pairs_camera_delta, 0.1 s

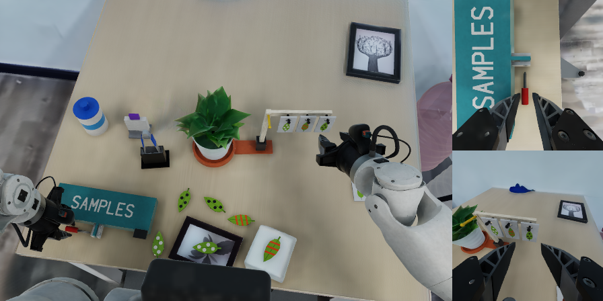R 244 -25 907, -20 -44 87, 98 -16 15, 45. L -389 192 973, 18 46 87, -17 89 -43, 22. Camera 988, 0 -43 -90

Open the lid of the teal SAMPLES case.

R: position x=+0 y=+0 z=+0 rotation rx=+0.0 ry=+0.1 rz=-0.1 grip=-1 | L: position x=-1 y=-7 z=-10 rotation rx=+0.3 ry=+0.0 rz=-0.3
